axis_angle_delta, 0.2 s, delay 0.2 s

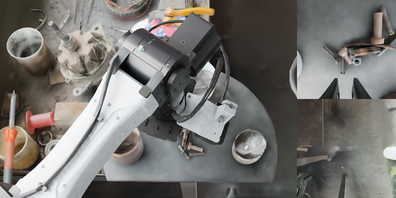R 277 -276 306, 47 0 -89, -2 -100 -1, 98. L 265 41 233, 10 0 -99, -94 32 -10, 17. Camera 3 -8 905, 41 12 -91, 3 -99 -11

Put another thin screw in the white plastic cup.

right position: 0.0 0.0 0.0; rotation: 0.34 -0.80 -0.49 0.1
left position: 0.4 -0.3 -1.3; rotation: 0.49 0.84 0.24 2.1; gripper: 1.7
